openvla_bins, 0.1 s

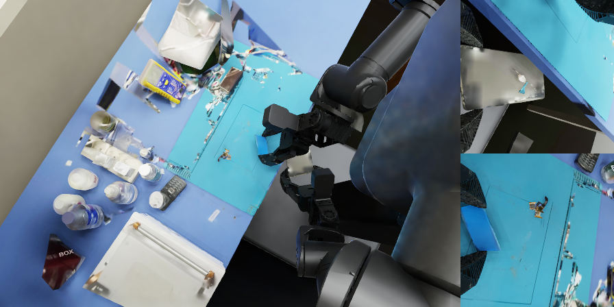R 91 -21 855, -49 14 86, 20 -94 27, 58. L 216 41 932, -7 -56 82, 100 -10 2, 81. Camera 869, 0 -18 -98

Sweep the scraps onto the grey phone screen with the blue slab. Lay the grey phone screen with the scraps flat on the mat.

106 136 128 128 126 116 50 128 128 128 128 128 128 108
